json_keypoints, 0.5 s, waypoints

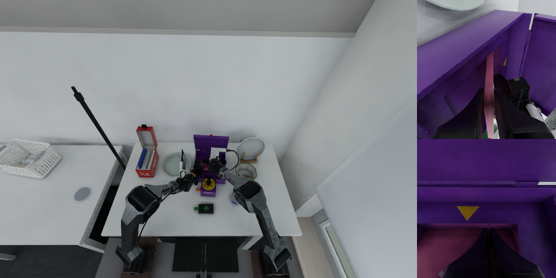R 518 -50 39, 68 -3 -73, -5 -100 -1, 0. L 436 24 72, 75 -38 -54, 57 -5 82, 10. Camera -96 -5 934, 66 -1 -75, 1 -100 2
{"right": {"points": [436.1, -47.5, 127.1, 518.2, -40.5, 39.2, 517.3, -60.5, 39.1]}, "left": {"points": [346.1, 69.6, 136.5, 444.5, 22.9, 84.0, 427.6, 24.2, 59.6]}}

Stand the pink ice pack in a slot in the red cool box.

{"right": {"points": [427.3, -56.6, 159.9, 512.2, -47.3, 75.1, 511.7, -67.3, 74.7]}, "left": {"points": [345.7, 69.9, 134.7, 441.6, 24.1, 78.2, 430.1, 24.5, 61.8]}}
